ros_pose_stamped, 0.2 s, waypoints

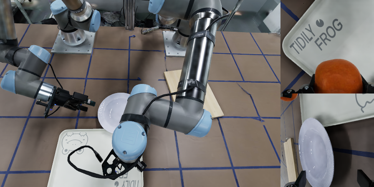R 525 -173 67, 7 81 -59, -5 -59 -81, 88. L 745 14 78, 0 0 -100, -71 -71 0, 68. Camera 814 17 710, -50 6 -87, 2 100 6
right_pose: {position: {x: 0.5245, y: -0.1729, z: 0.0673}, orientation: {x: -0.890, y: 0.037, z: -0.019, w: 0.454}}
right_gripper: {position: 0.0875}
left_pose: {position: {x: 0.7446, y: 0.0139, z: 0.0781}, orientation: {x: -0.924, y: 0.383, z: -0.002, w: 0.001}}
left_gripper: {position: 0.0676}

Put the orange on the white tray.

right_pose: {position: {x: 0.5245, y: -0.1726, z: 0.0675}, orientation: {x: -0.890, y: 0.036, z: -0.019, w: 0.453}}
left_pose: {position: {x: 0.7458, y: -0.0069, z: 0.0698}, orientation: {x: -0.918, y: 0.396, z: 0.002, w: 0.000}}
left_gripper: {position: 0.0275}
